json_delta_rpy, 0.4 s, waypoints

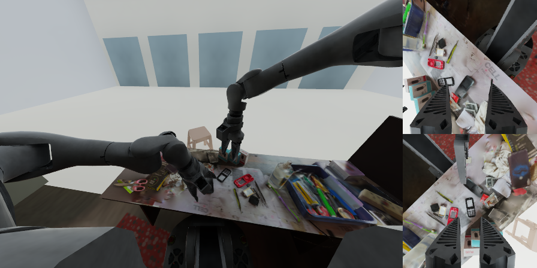R 348 -116 165, 0 1 -100, 78 63 0, 59. L 218 15 85, 23 -30 -93, -53 76 -38, 118. Base. Camera -119 24 608, 84 1 -54, 0 -100 -2

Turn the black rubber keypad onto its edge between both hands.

{"right": {"position": {"x": -1.7, "y": 4.0, "z": 15.8}, "rotation": {"roll": 2.7, "pitch": 2.0, "yaw": -1.4}, "grip": 0.50}, "left": {"position": {"x": 14.4, "y": -15.4, "z": 44.6}, "rotation": {"roll": -10.3, "pitch": -6.5, "yaw": -1.3}, "grip": 0.91}}
